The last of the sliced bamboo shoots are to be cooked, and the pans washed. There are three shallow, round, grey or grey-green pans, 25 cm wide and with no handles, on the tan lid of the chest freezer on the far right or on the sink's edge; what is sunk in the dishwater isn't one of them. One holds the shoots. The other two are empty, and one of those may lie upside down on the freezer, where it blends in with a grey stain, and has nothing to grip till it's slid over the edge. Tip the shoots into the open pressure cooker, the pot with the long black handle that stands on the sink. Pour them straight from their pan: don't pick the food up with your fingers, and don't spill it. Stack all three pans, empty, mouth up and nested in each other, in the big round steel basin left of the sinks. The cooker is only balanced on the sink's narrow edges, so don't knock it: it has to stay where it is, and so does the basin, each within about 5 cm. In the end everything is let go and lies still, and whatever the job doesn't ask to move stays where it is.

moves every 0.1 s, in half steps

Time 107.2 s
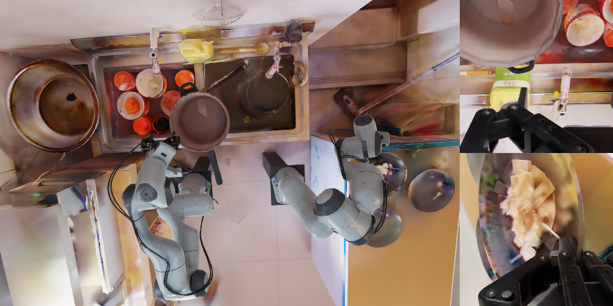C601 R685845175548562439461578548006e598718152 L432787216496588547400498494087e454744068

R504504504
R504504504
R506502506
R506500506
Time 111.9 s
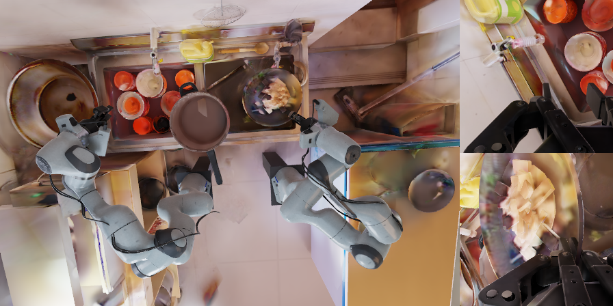C601 R561796236453581534572558461007e648755109 L379785238526585545457553426043e441717119

R378534429505422514494
R379542421505422514494e565564588
R388540423505430514494e555558581
R398538426505438516494
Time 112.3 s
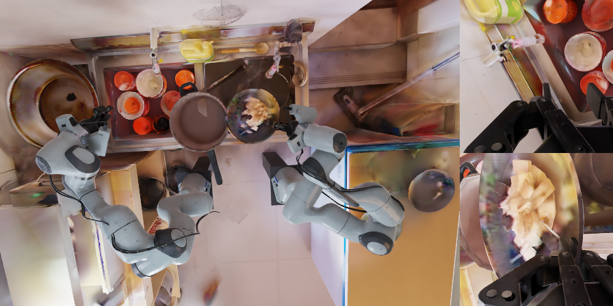C601 R547808223445583511582556490007e656760121 L379785238526585545457553426043e441717119

R419524443505452516494
R434512458507464516494
R455492479507480516494
R468478494507492516494
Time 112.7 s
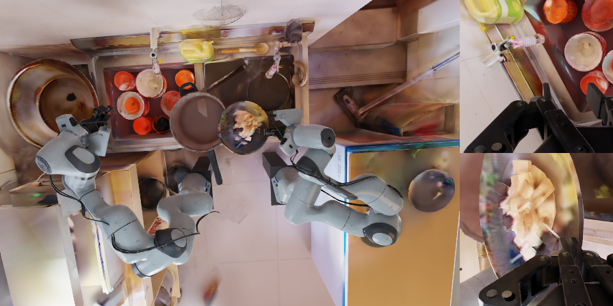C601 R540815215445583499583555506007e658762129 L379785238526585545457553426043e441717119

R476470505507498516494
R480468507505502518494
R480468507505502518494
R480468507505502518494
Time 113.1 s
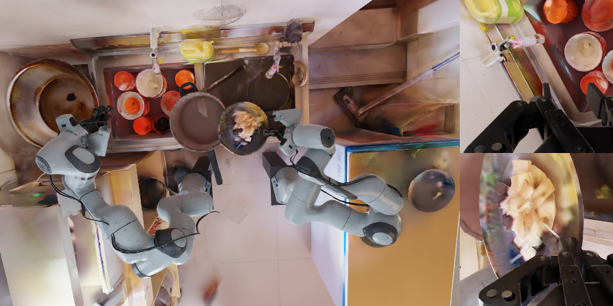C601 R539814215444583499583556508007e659763129 L379785238526585545457553426043e441717119

R480470507505502516494
R482476505503502514494
R486486501501502510494
R490496497
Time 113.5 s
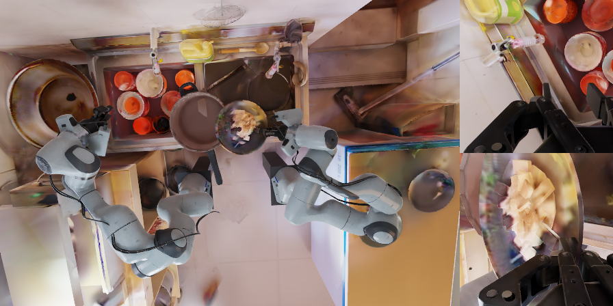C601 R538811217439579502579561509007e660766129 L379785238526585545457553426043e441717119

R494500496
R496502498
hold
hold
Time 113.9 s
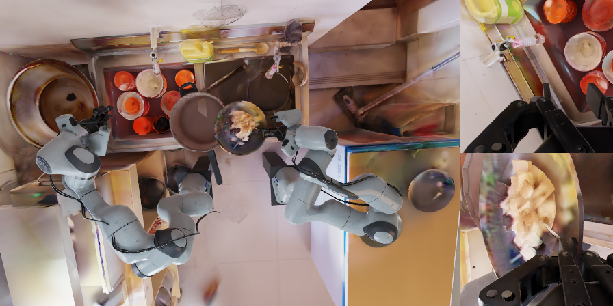C601 R537810216438578501578562508007e660766129 L379785238526585545457553426043e441717119

R502502502
R502502502
R502502502
R502502502
R502502502
R502502502
hold
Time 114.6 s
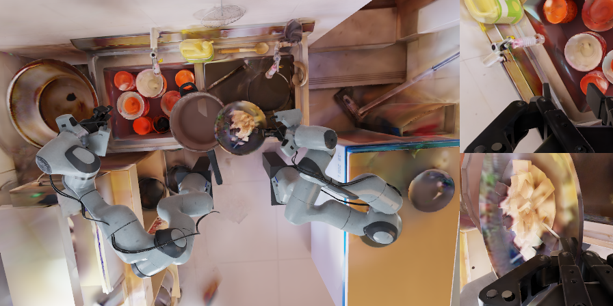C601 R537811216438578501578562508007e660766129 L379785238526585545457553426043e441717119

hold
hold
R502498502
R502498502
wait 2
R498488502499500490494
R492478504497500480494
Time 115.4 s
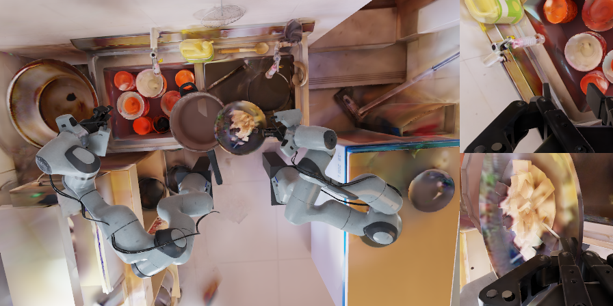C601 R536810216439579502579561509007e659764130 L379785238526585546457553426043e441717119

R482464503496500464494
R474454504493500449494
R459446508492500437494
R449442513490502431494
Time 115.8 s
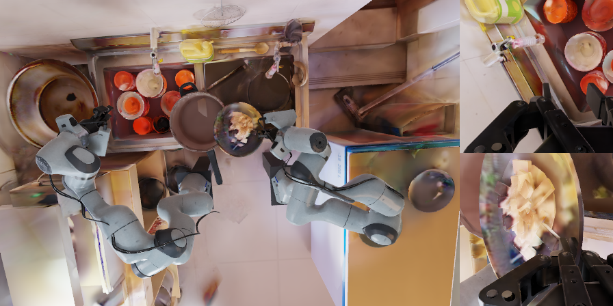C601 R533803214456590500589544509007e652752137 L379785238526585546457553426043e441717119

R443446519492504429494
R440450524494504432494
R446458529496506438494
R456464529497506446494
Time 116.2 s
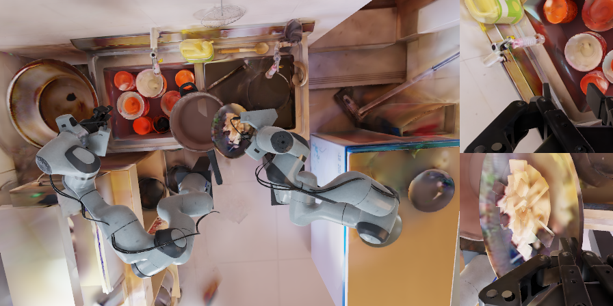C601 R523797214482598497598519510007e634733149 L379785238526585545457553426043e441717119

R462468530497506450494
R468470528499508454494
R466468526499508454494
R464466526499508454494
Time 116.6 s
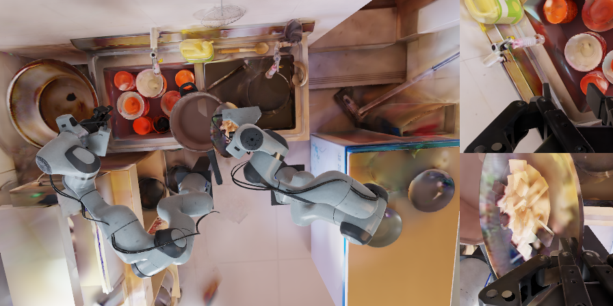C601 R515793215499600495600501510007e615723153 L379785238527585545457553426043e441717119

R463466524499508454494
R460464526501508454494
R464466528501506456494
R468468530501506458494
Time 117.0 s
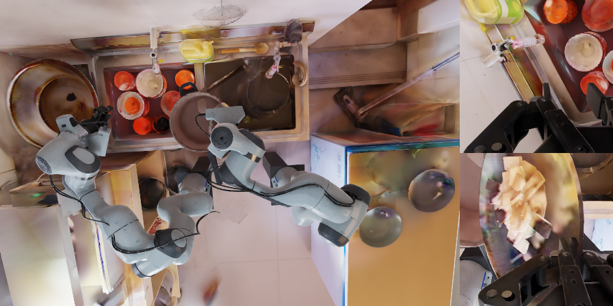C601 R507790215515599494599486509006e596718154 L379785238527585546457553427043e441717119

R486472529502506466494
R502478528502506474494
R517480523503506482494
R525480520501504486494
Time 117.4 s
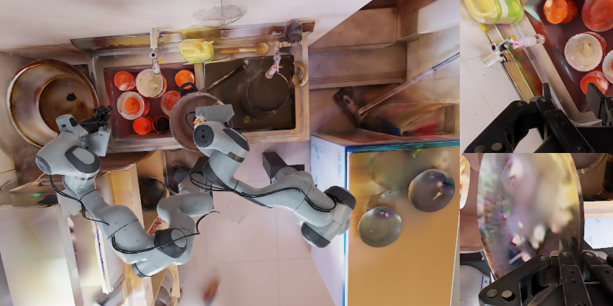C601 R502789217522597494597478509006e584717153 L379785238527585546457553427043e441717119

R531482516501504488495
R533486512499504488495
R529492510501504488495
R520498507503502490495
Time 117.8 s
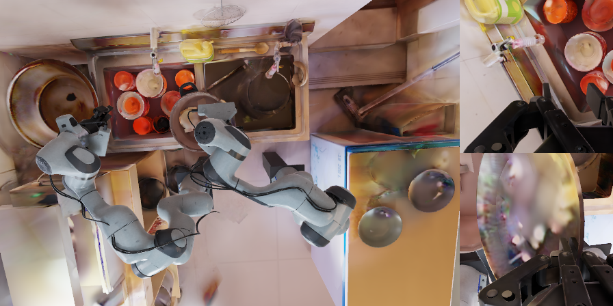C601 R505787218524597493597477507006e584717153 L379785238527585546457553427043e441717119

R510500505502500492495
R504502504502500494495
hold
hold
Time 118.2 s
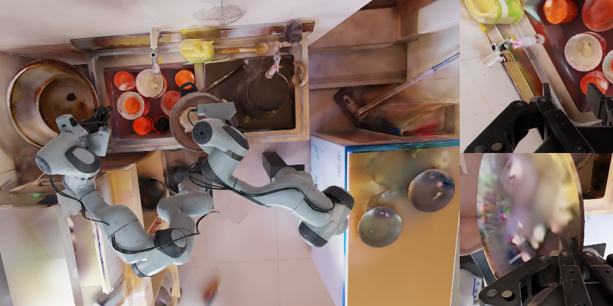C601 R506787219528596494596473507006e583717153 L379785238527585546457553427043e441717118

hold
hold
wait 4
R520492495502500508495 L524500501502504498500
R538484494501500516495 L548500503502510496500
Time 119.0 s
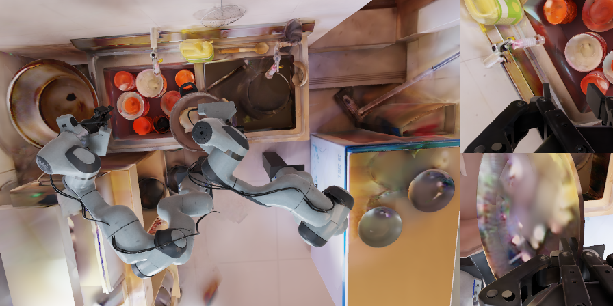C601 R506787219528596494596473507006e582717153 L379785238527585545457553427043e441717118

R568474494502500530495 L592498503504520494500
R591470491499500544495 L626494504507528490500
R588484505496500562495 L664492504509536488500
R575500517493500576495 L688490501509540485500
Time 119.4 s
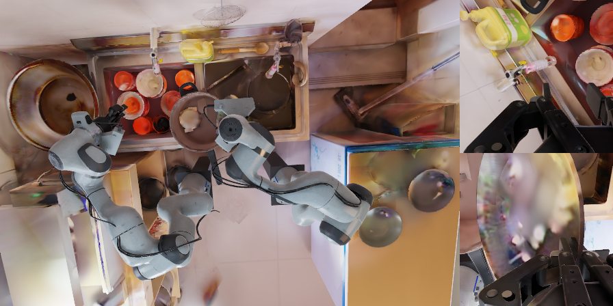C601 R518781224512599494599489506006e603719155 L397785240534584543448555434043e442718113

R544528537491498582495 L700488498507542484500
R515550549489496583495 L705488496507544484500
R501566554491498584495 L703486494507544484500
R491572552491500582495 L701488492507544486500
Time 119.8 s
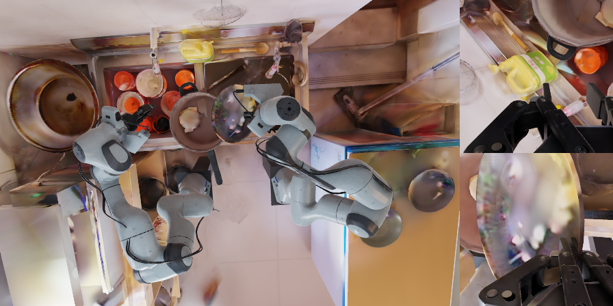C601 R526788235476596490597525504006e627729156 L426784241547580537438559449043e443719107

R502570536497508582495e631594486 L699488490505542486500
R517566525503516580495e639610460 L697486488505542486500
R540558504516526575495 L695486488505542486500
R557552485524534570495 L693484486507542488500
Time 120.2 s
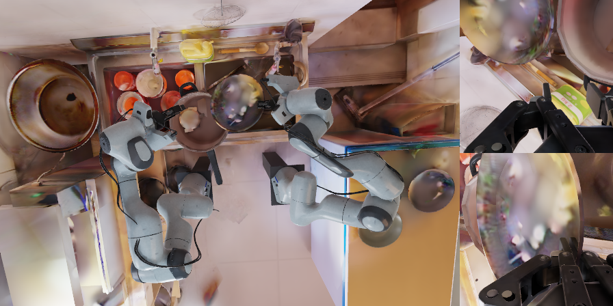C601 R534801244447584496585553496006e642741152 L456784240557578528431563464043e442720105

R558536473530534560495 L675486486505538488500
R552524465533534554495 L659486487505534488500
R530506466529526544495e574616376 L623488491505526490500
R514496471526522538495e554604403 L594490496504518492500
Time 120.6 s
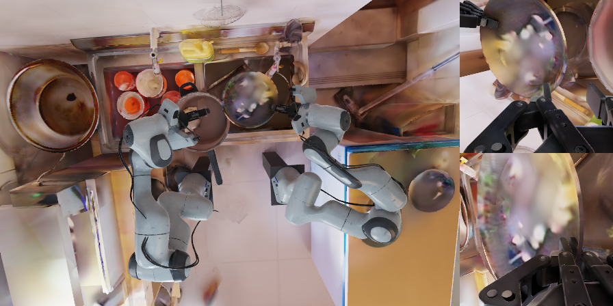C601 R547810243434573516573568491006e654753134 L479782237563575519428566478043e440720105

R491484477518512529495 L556492503504510492500
R477474483513508525495 L530494506502506494500
R473472486509504519495 L514494507500502494500
R475472490507504516495 L510494509
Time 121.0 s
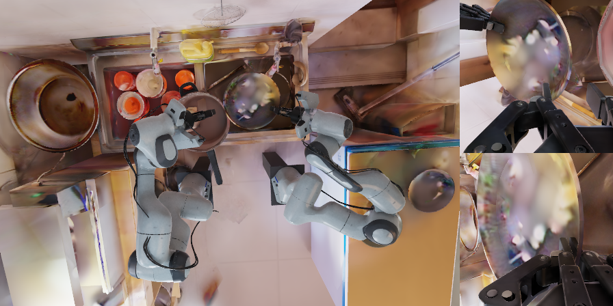C601 R547810241430568520568573492006e657759129 L483782237564575518428566481043e440720106

R476476493505504514495 L510494509
R478476493505504514495 L510494509
R480480493505504512495 L508496508
R486484493504504508495 L506498508
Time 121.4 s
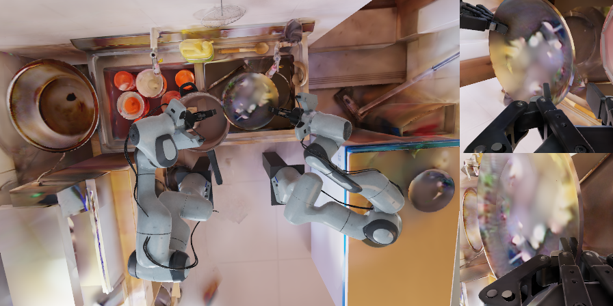C601 R545808241427565522565576493006e658761128 L484781237565574518429568481043e440720106

R494492496 L502500508
L500498506
R506500500 L500498506
R506502502 L500496504
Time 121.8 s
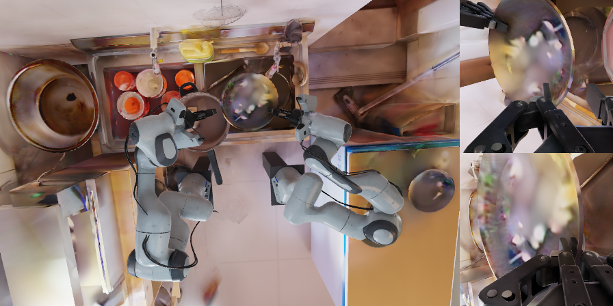C601 R544807240426563523563577493006e658762127 L484782237566573517429568481043e439720107

R504502502 L500496504
hold
hold
hold
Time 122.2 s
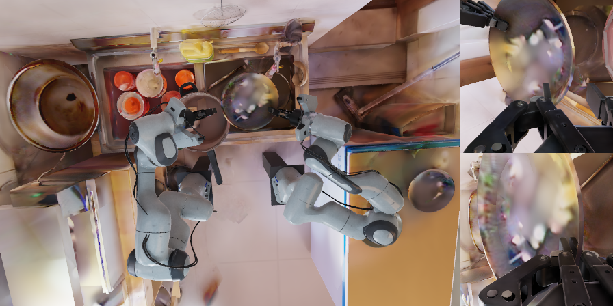C601 R545807240426563524563577493006e658762127 L484781238566573518429568481043e439720107

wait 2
L508522498502500494500
L516546499505500488500
L528582500507500480500
L536612498508500474500
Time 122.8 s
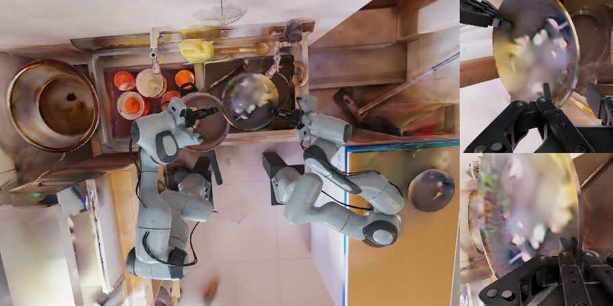C601 R545807240426563524564577493006e658762127 L486784239570569519433572483043e439719108

L542612499505500478500
L544602501505500484500
L548580505502498492500
L554564509
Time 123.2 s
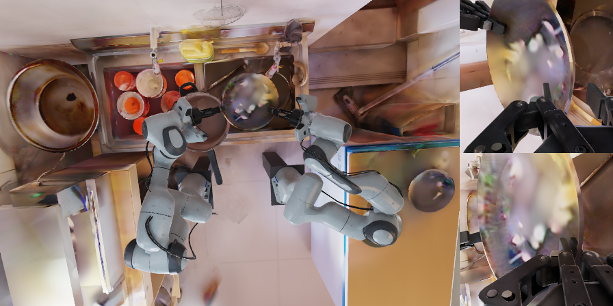C601 R545807240427564524564576493006e658762127 L494801240577561520441579484043e438718116

L552552509
L550548509
L532534504
L516522499
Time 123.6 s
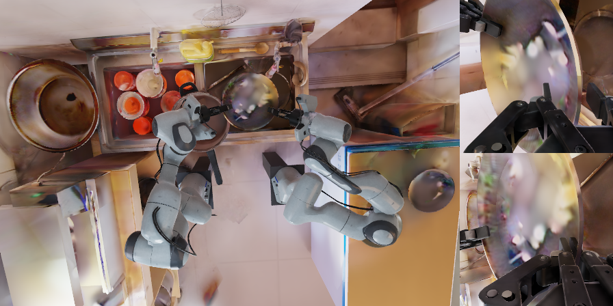C601 R545807240427564524564576493006e658762127 L501807242577560520442580484043e440717122

L504510498502500502460
L498504498504498502460
L498502498504498502460
L498502498502498500468
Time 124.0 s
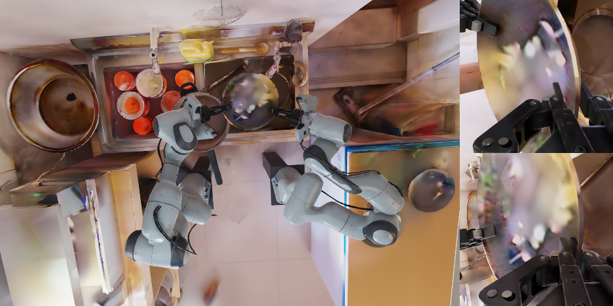C601 R545807240427564524564576493006e658762127 L501807242577561520441580485018e440716123

L500502494502500500477
L498502494500500500486
L498500494500500500492
L500498494500500500492
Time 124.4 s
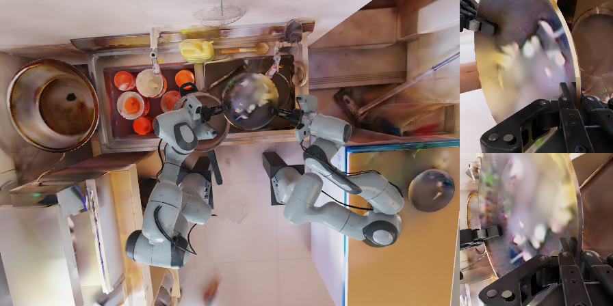C601 R545807240427564524564576493006e658762127 L501808242577561521441579484007e440716123

L500498494500500500492
L500498494
L500498494
L500498494
L500498494
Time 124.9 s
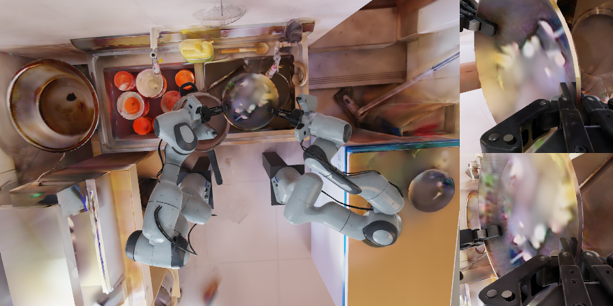C601 R545807240427564524564576493006e658762127 L501808242577561521441579484007e440716122

L500496496
L500496496
L500496496
L500498496
L500498496
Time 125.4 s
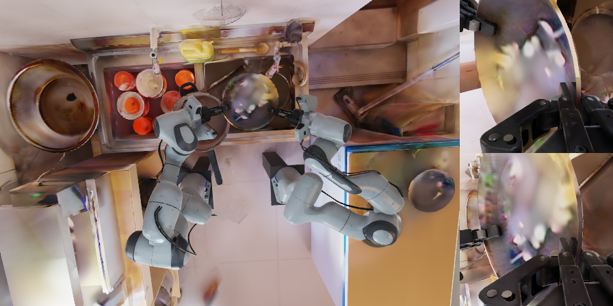C601 R545807240427564524564576493006e658762127 L501808242576561521441579484007e440717122

R500502502498500502538 L500498496
R500502502498500502538 L500498498
R500502502500500502536
R498506498500498500527 L500492502
